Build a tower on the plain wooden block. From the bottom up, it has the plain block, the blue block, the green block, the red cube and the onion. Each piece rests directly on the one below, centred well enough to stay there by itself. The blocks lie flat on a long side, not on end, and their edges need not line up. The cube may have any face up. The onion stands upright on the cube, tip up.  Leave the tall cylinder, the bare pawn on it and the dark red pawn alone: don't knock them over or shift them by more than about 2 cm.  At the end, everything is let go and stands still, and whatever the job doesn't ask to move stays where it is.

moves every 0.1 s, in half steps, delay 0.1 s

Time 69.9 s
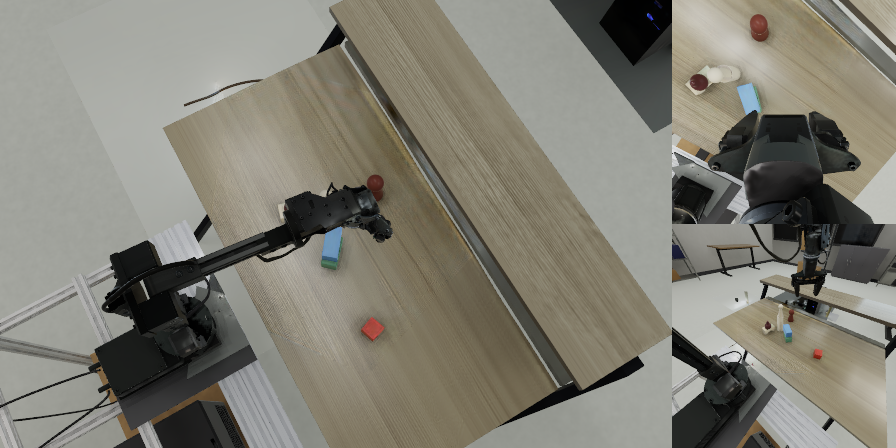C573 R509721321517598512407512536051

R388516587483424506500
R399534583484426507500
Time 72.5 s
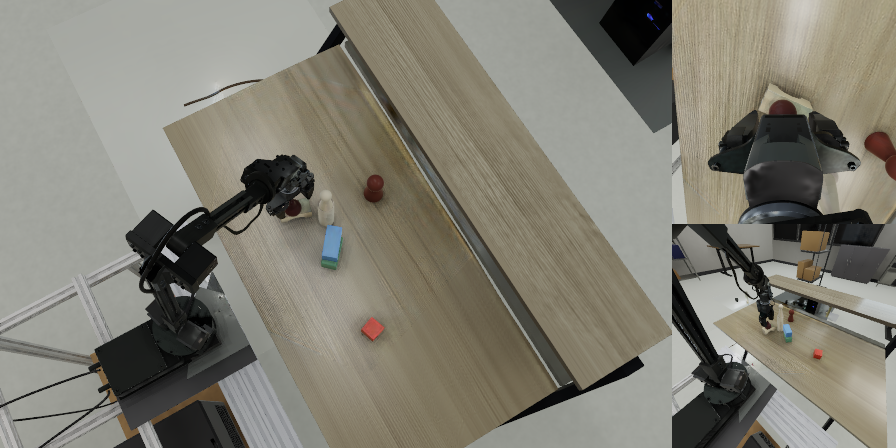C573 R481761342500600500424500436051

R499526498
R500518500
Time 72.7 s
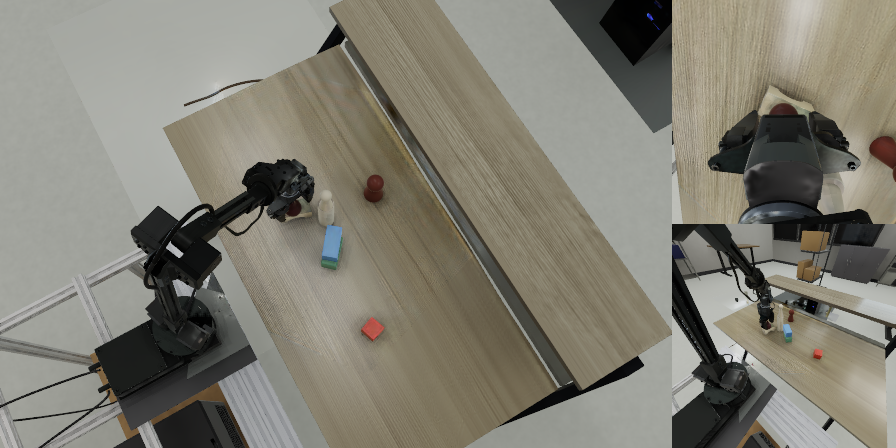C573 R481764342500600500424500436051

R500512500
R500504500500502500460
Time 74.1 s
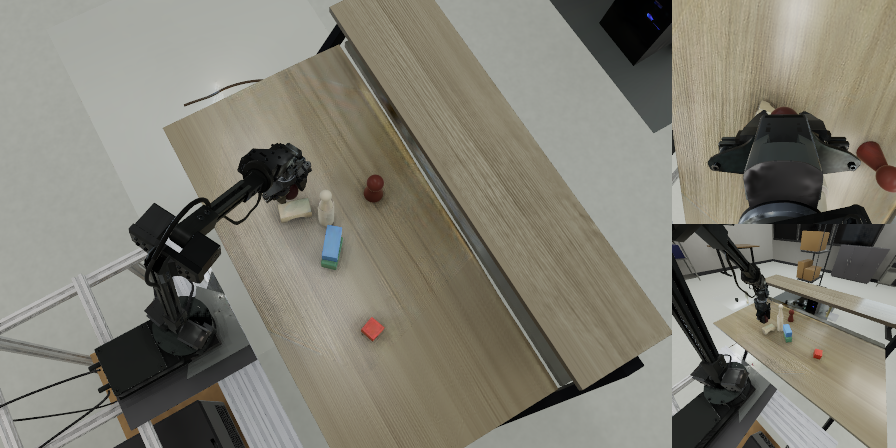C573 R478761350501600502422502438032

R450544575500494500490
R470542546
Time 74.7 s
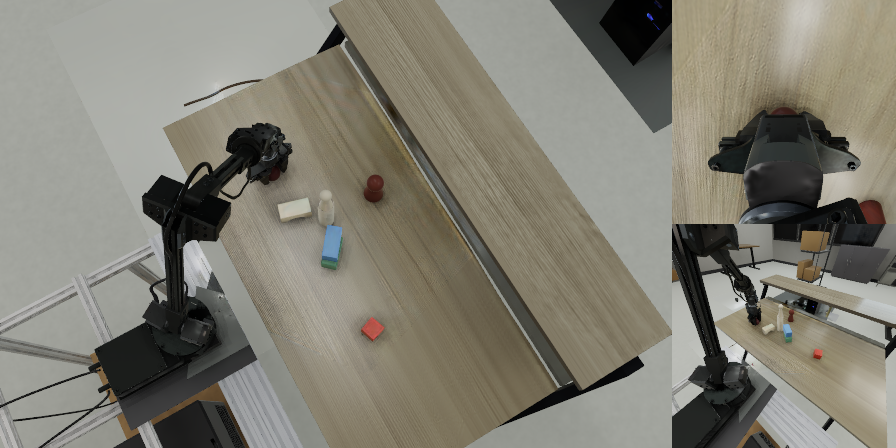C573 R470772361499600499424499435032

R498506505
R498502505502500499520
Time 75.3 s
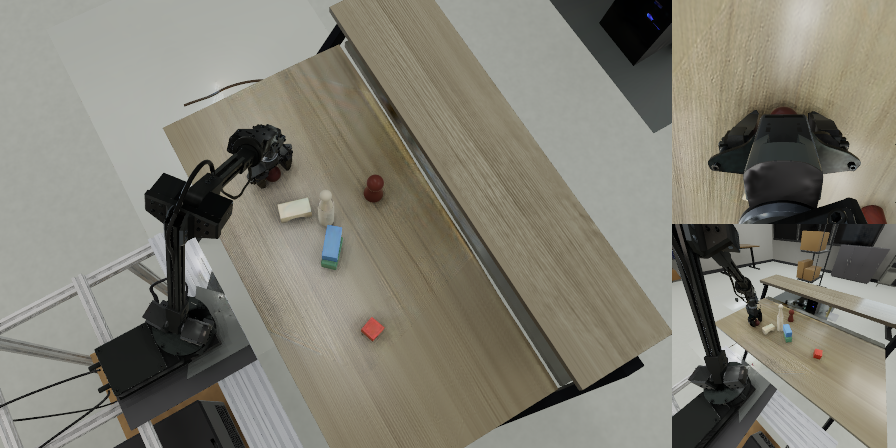C573 R470774362500600499424499435049

hold
hold
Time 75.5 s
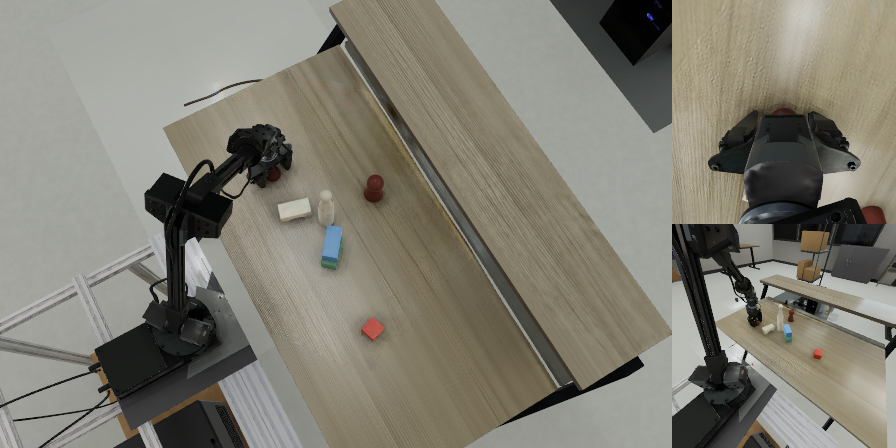C573 R470774362500600499424499435049

hold
hold
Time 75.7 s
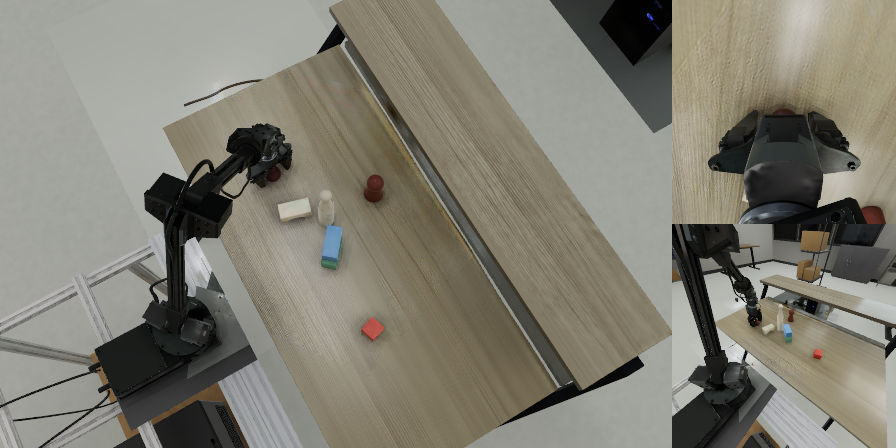C573 R470773362500600500424499435049

hold
R503480497
R504462494498500496500
R510434474498514496500
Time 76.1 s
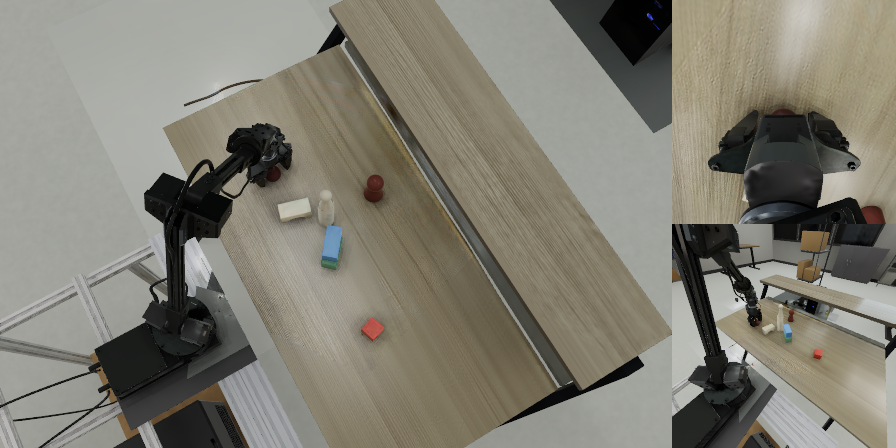C573 R470773362500600500424499435049

R516408458499526498500
R516412427501532497500
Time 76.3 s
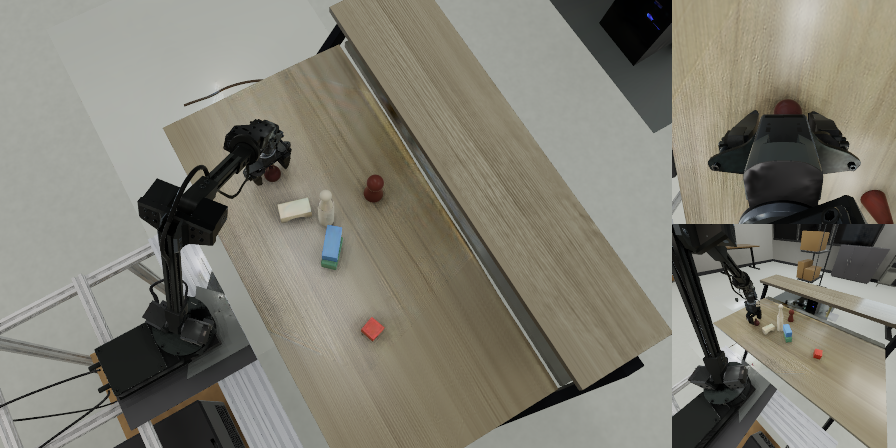C573 R469766360499600499419498441049

R511428403503538497500
R512454381503546497500
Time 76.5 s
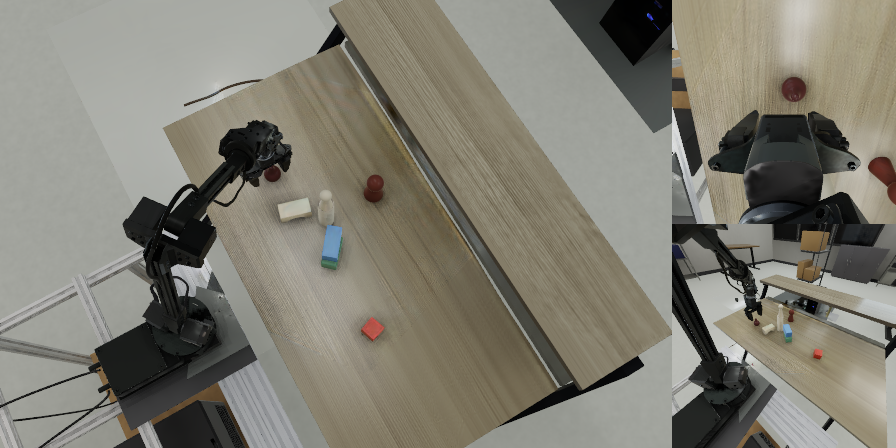C573 R470758354499600499413498451049

R514474375506550493500
R536482381502548495500
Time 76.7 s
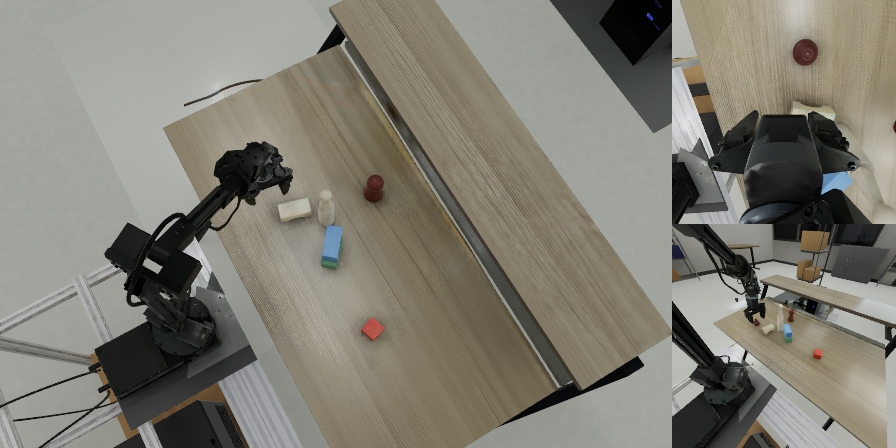C573 R470754341498600499406498466049

R559482392501544497500
R599482423500546496500
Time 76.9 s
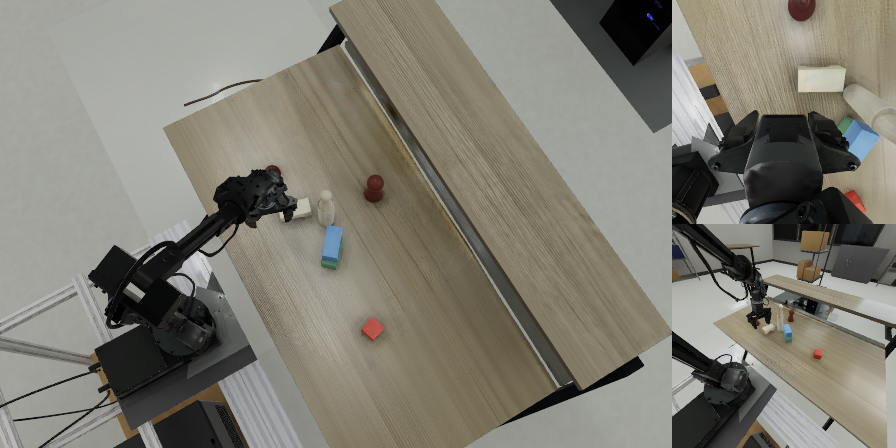C573 R472753333498600499403498478049

R625482446498548496500
R614496471500540500500
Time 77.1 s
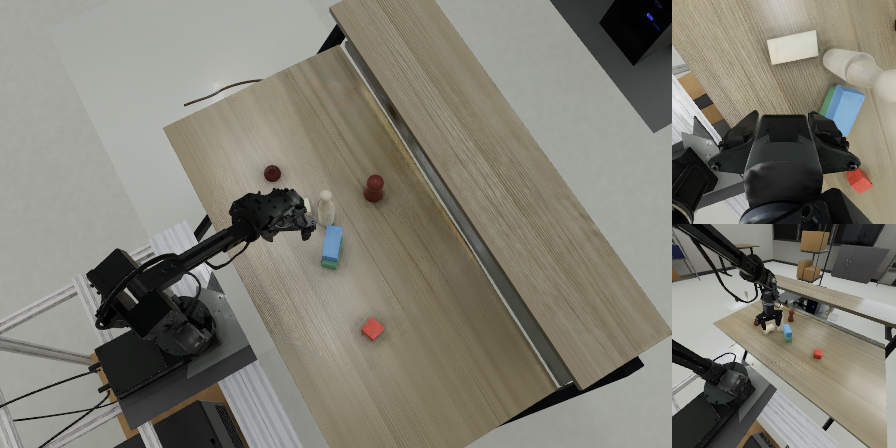C573 R480752325500600501400500494049

R590516481500530504500
R545536484498518505500
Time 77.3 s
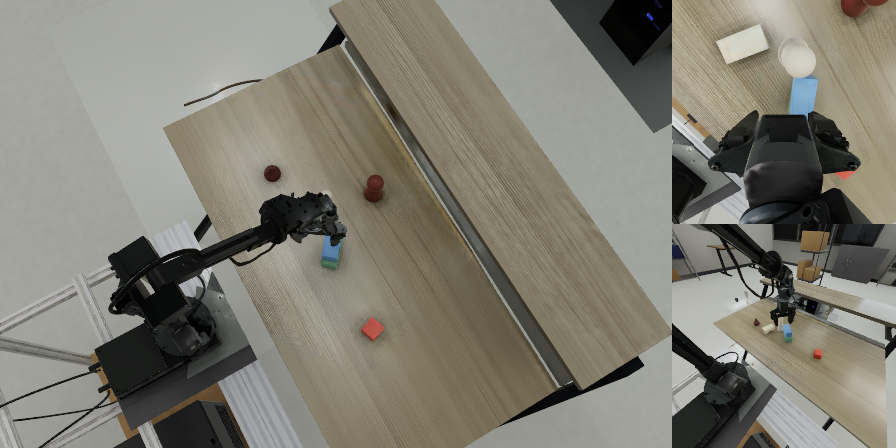C573 R492750323502600502400502509049

R514548487497512503500
R499536492497506503500
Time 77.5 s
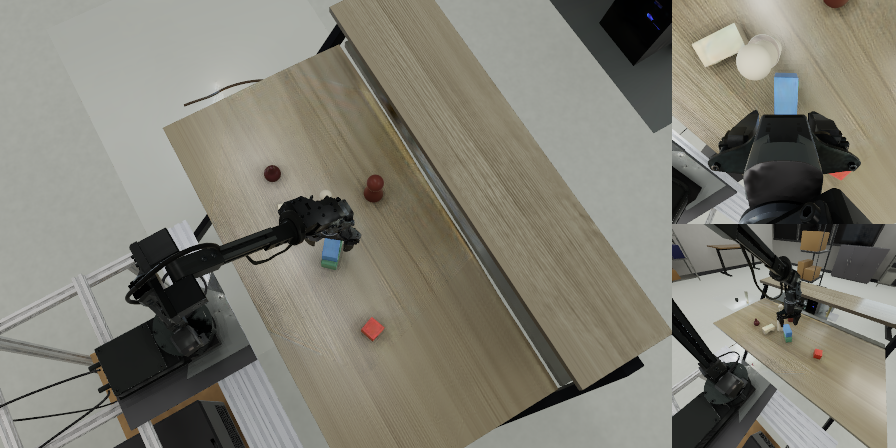C573 R499753322500600501401500515049

R497522493
R498512495
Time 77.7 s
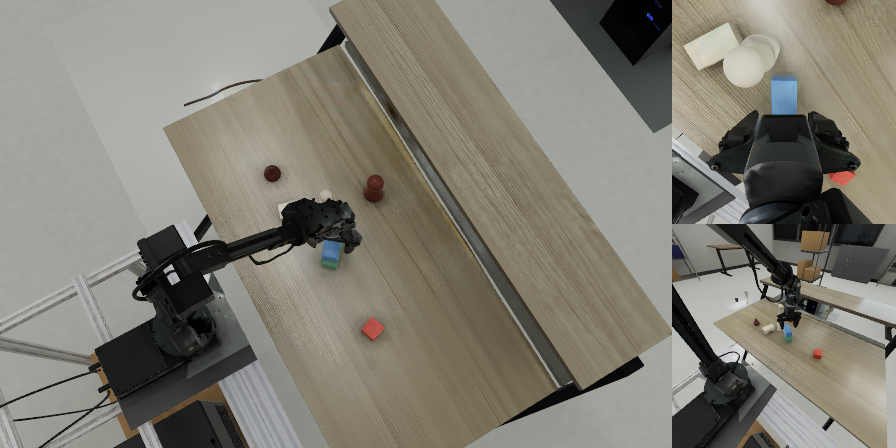C573 R499756322500600500401500516049

R498506495
R499504494
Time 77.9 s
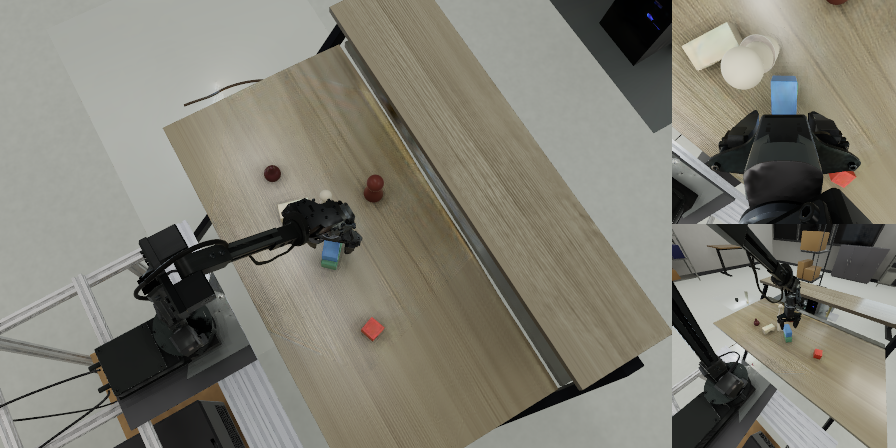C573 R499757322500600500401500516049

R499504494
R498504495
R498504495
R500502496
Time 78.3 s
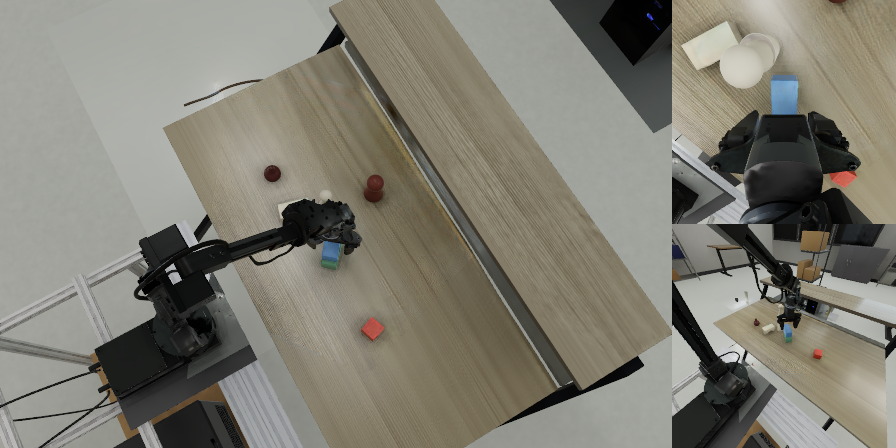C573 R499757322499600500401499516049

hold
hold
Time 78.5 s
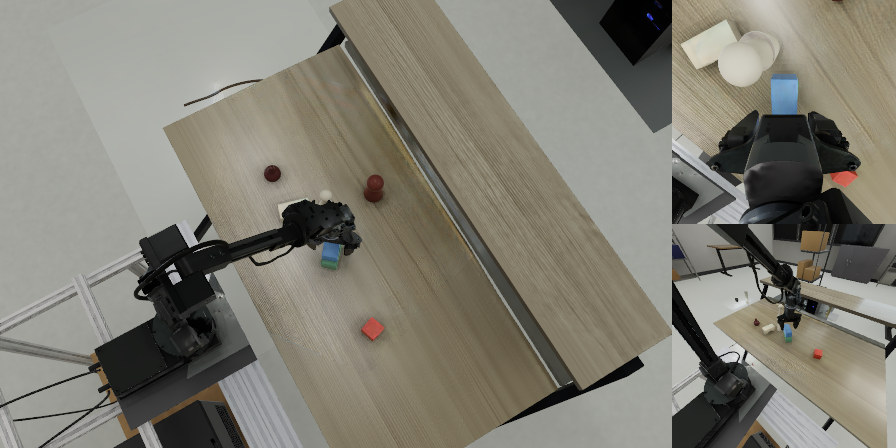C573 R499757322499600500401499517049

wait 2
R500514500
R500526500
R497536497
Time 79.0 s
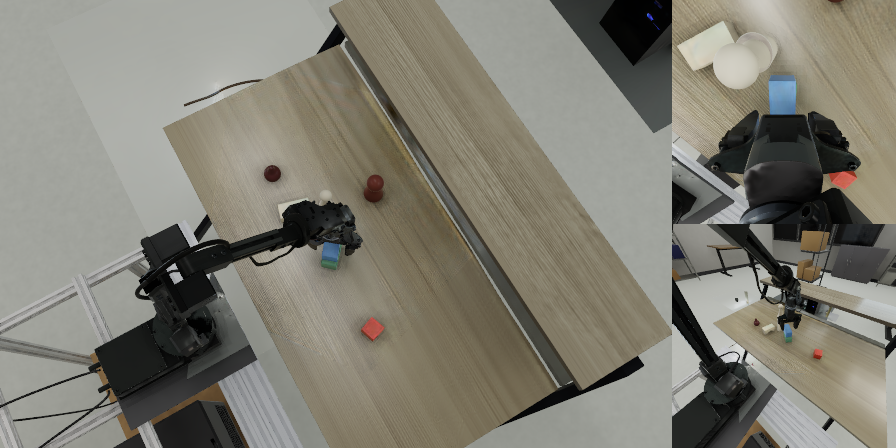C573 R499758322500600500401500517049

R497538499500500500500
R499528498
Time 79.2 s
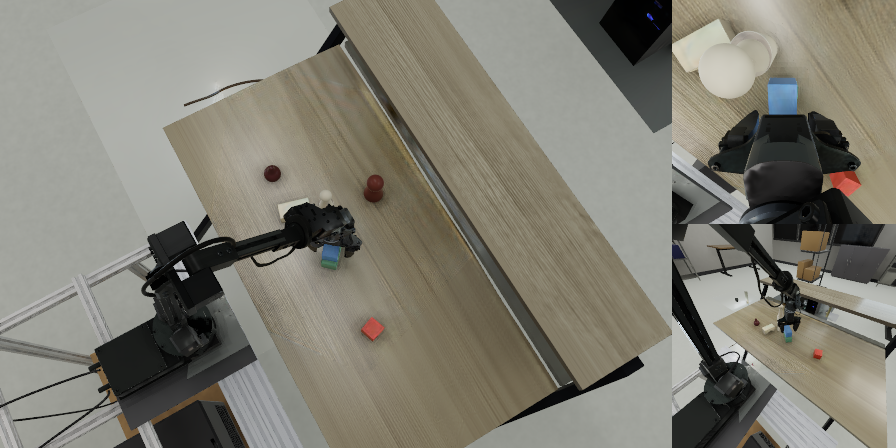C573 R499761322500600500401500517049

R497520497
R497510499500500500460
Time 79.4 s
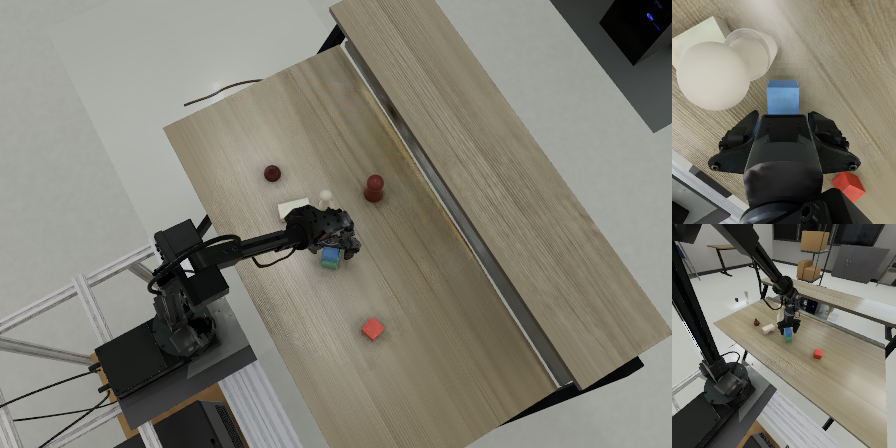C573 R499765322500600500401500517049

R497504499500500500460
R500500500500500500465
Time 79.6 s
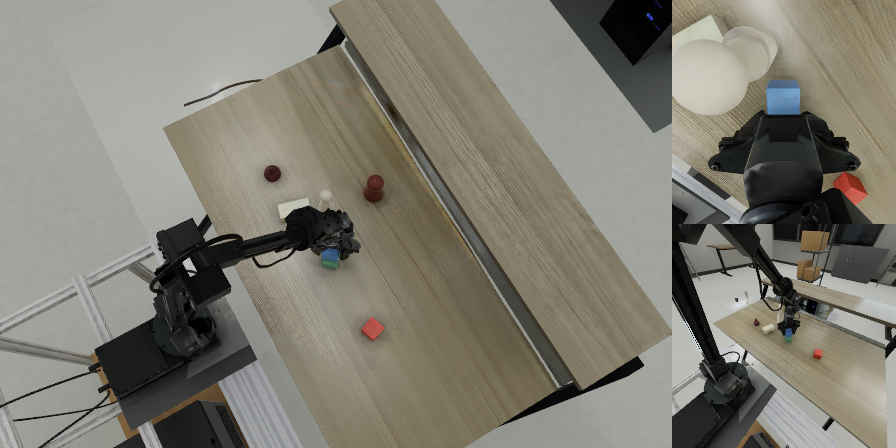C573 R499766321500600500401500517031

R500500500500500500474
R500500500500500500474
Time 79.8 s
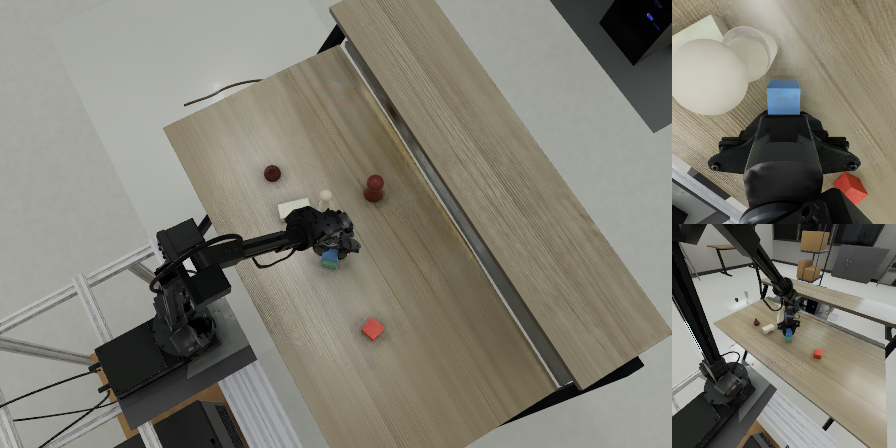C573 R499766321500600500401500517027

R500500500500500500474
R503478503502502499490
R509456505503506497490
R485454500502518499490
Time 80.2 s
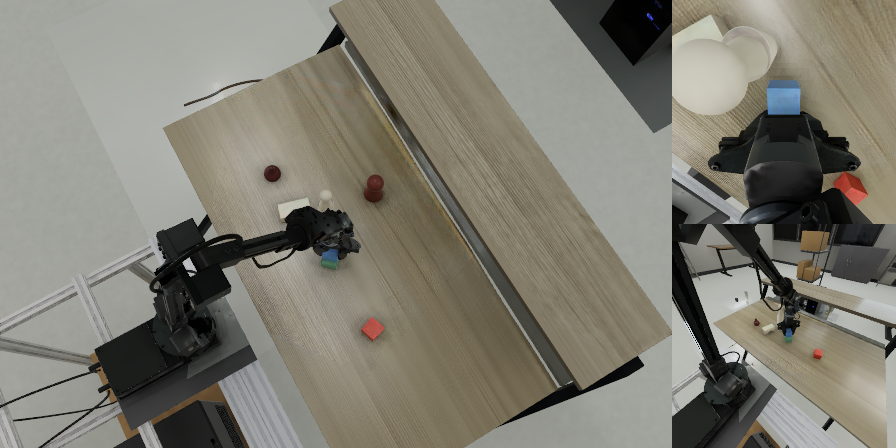C573 R499766321500600500401500517027

R456454495502528499490
R432480504501544497490
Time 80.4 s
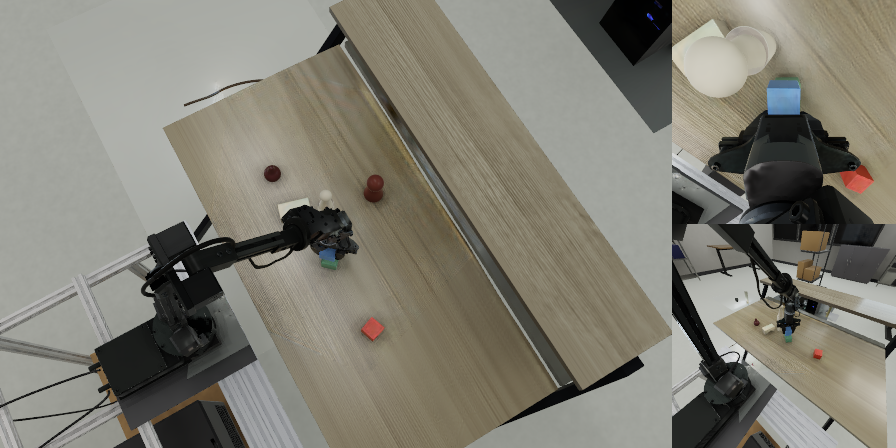C573 R497761320500600501404500528027

R415506512500560496490
R416514533500560496490
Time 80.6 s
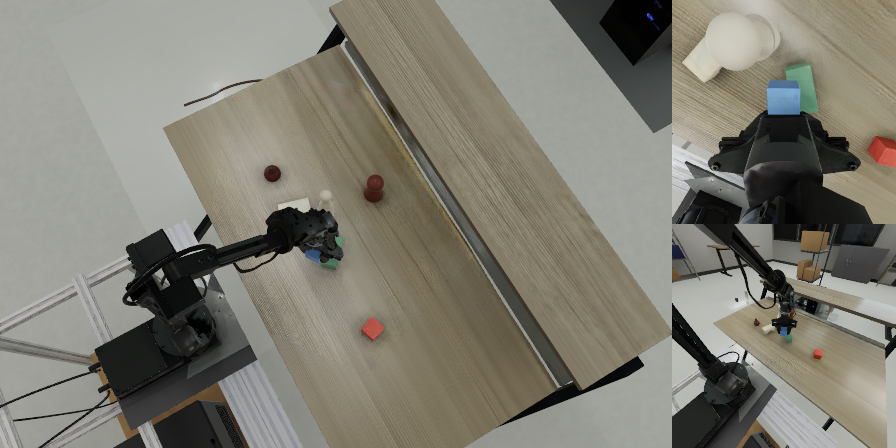C573 R489761320499600500414499551027

R425510549501560497490
R458486573501560497490
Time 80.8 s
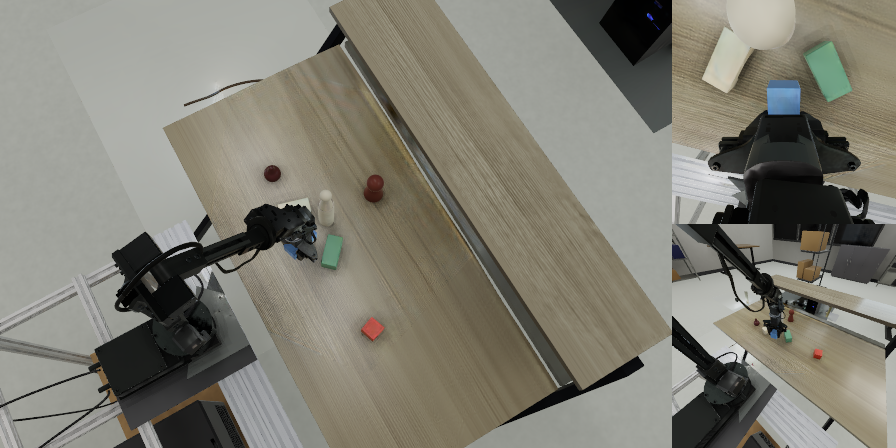C573 R481763323499600500431499573027

R484466591499560498490
R502470587499544498490
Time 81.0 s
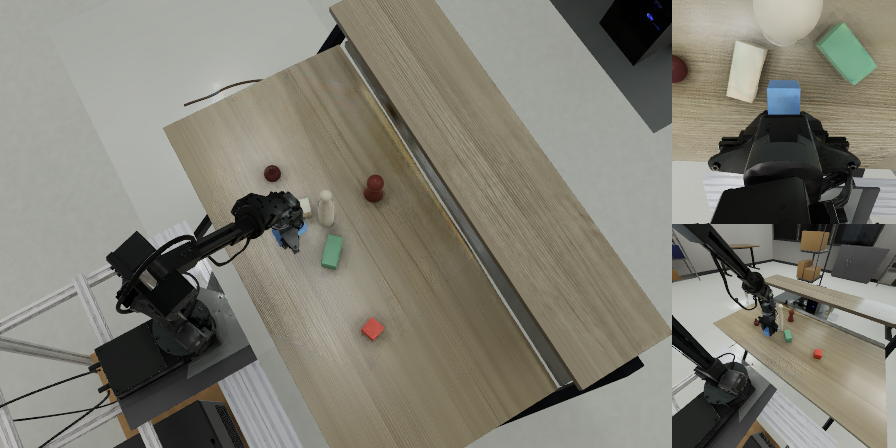C573 R477761330500600502454499589027

R505486570499530498490
R498514536497518499490
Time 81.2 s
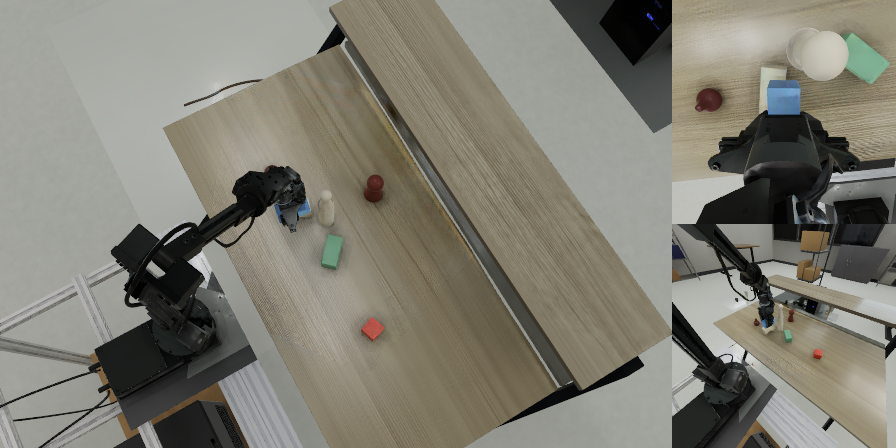C573 R478758339500600502469498595027

R496532511497508499490
R495528498
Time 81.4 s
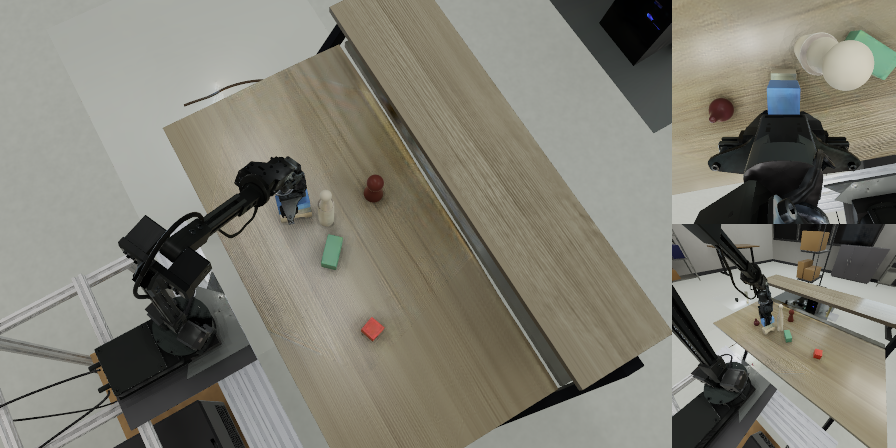C573 R478760342500600501475499597027

R500514500
R499506498
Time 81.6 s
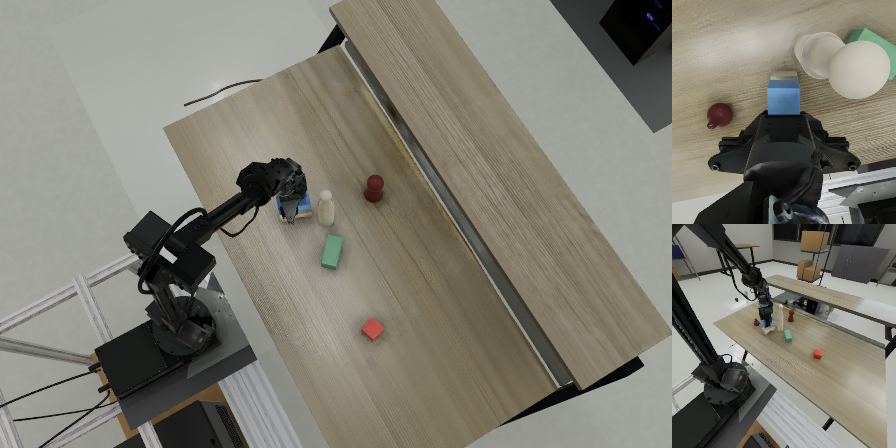C573 R478762342500600501477499597027

hold
hold
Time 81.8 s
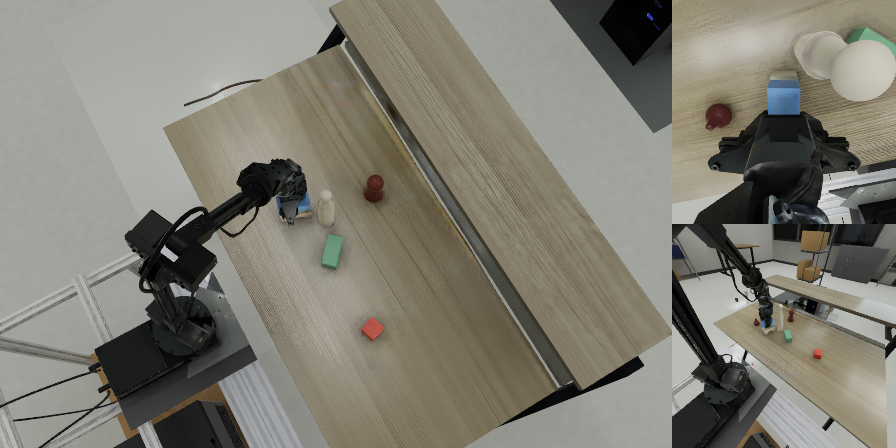C573 R478763342500600501477499597027

hold
R500506500499494498490
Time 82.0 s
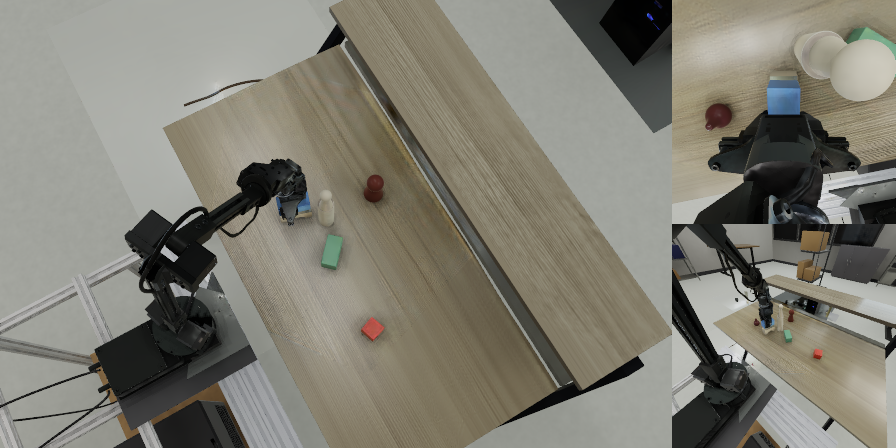C573 R478763342500600501477499597027

R500512500
R497516499
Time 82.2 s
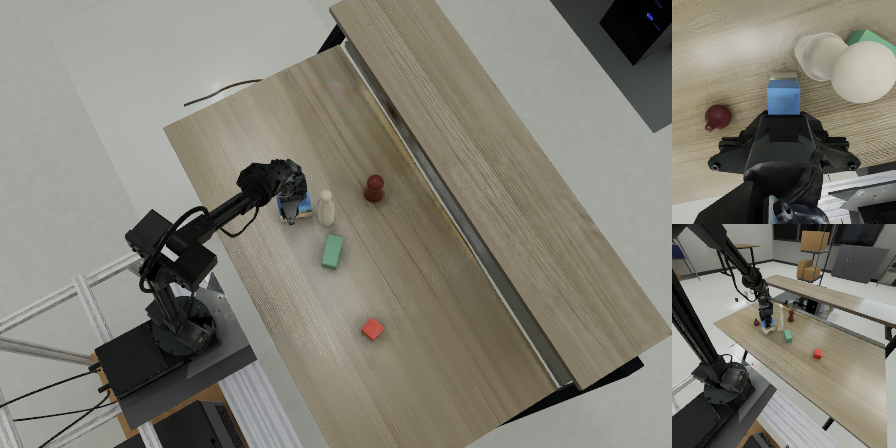C573 R478763342500600501477499597027

R499514498
R500508500
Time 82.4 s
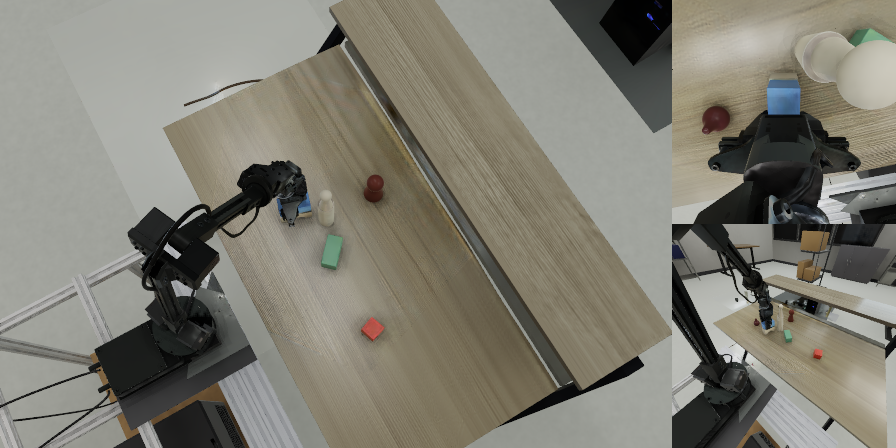C573 R478764342500600501476499597027

R500506500
R498504501498496501524
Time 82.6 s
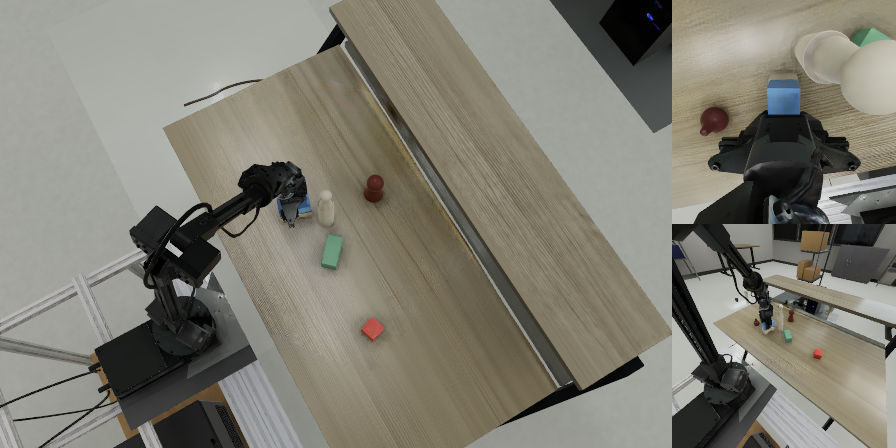C573 R478766342500600501476499597027

R499502498498496501524
R500500500500498500519
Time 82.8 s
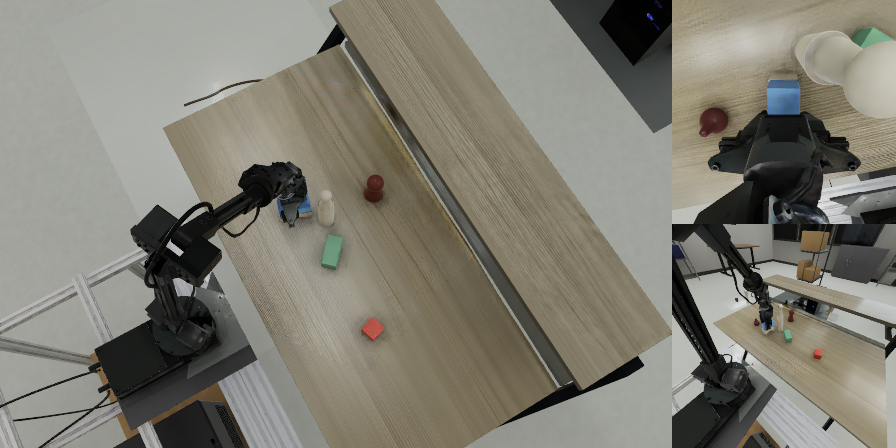C573 R478766342500600501476500597039

hold
hold
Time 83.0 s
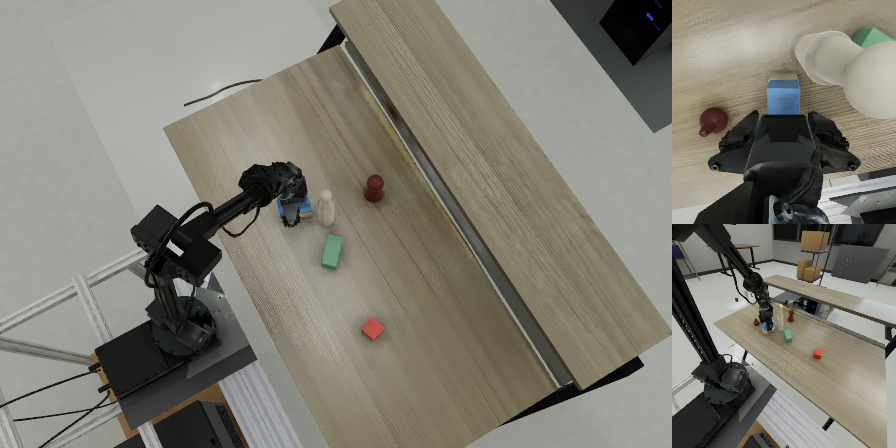C573 R478766342500600501476500597049

hold
R503476503502500499500
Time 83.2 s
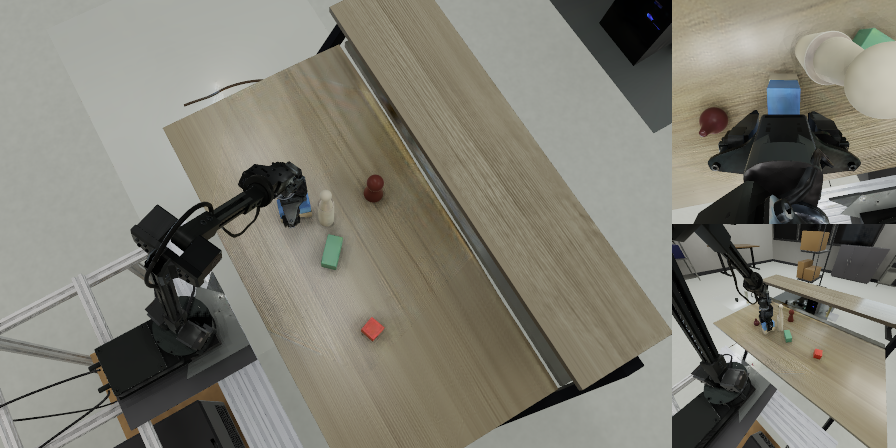C573 R478766342500600501476500597049

R505454506504500498500
R506420504503486497500
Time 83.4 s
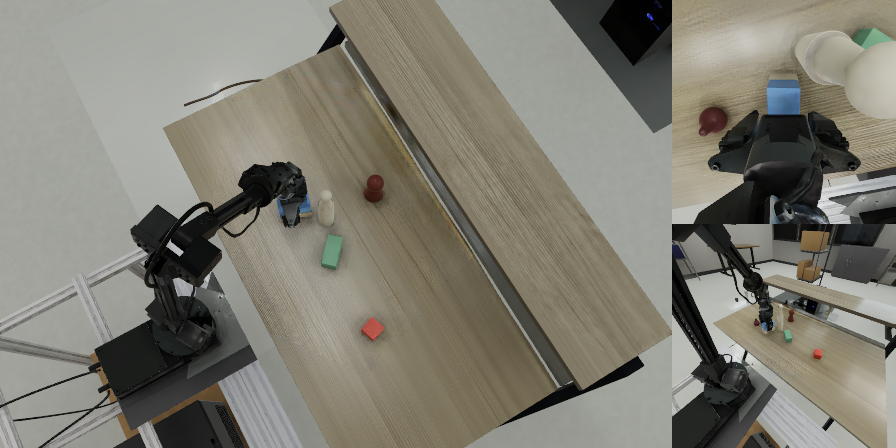C573 R478765341499600500476500597049

R505386502505470496500
R513392485506462495500
